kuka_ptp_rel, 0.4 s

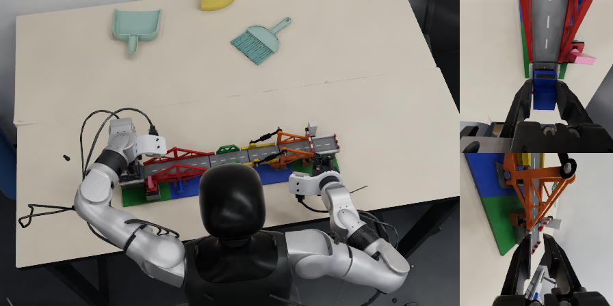R joints 9 -62 2 -39 -33 27 23, 291 -230 89, 88 7 -47, 46 4 88, 16. L joints -103 70 -96 11 -21 30 -74, 313 218 88, 1 1 -100, -100 -6 -1, 31. Camera -355 48 1332, 48 -5 -87, -10 -100 0

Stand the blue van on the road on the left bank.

R: GRIP(16.0)
L: PTP_REL {A1 0.09, A2 -0.03, A3 0.17, A4 -0.18, A5 0.05, A6 0.18, A7 0.00}
L: GRIP(18.3)
